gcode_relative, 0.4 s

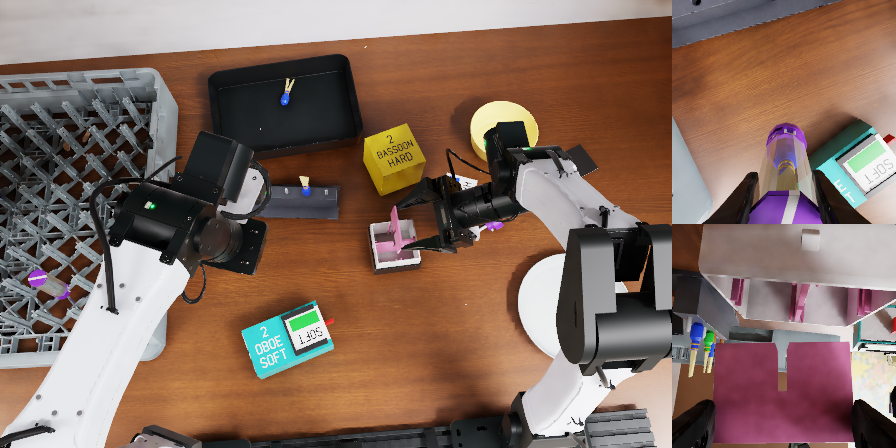R 321 -112 106, 0 84 -54, -99 -6 -9, 64. L 277 131 207, 25 -8 -97, -34 -94 -1, 26. Camera 21 11 915, 36 -2 -93, -8 -100 -1

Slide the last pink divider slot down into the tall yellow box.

T1 G91 G1 X-2.6 Y0.1 Z-7.7 A-1.2 B0.4 C-0.3 S58.1
T2 G91 G1 X0.0 Y0.0 Z0.0 A0.0 B0.0 C0.0 S0.0
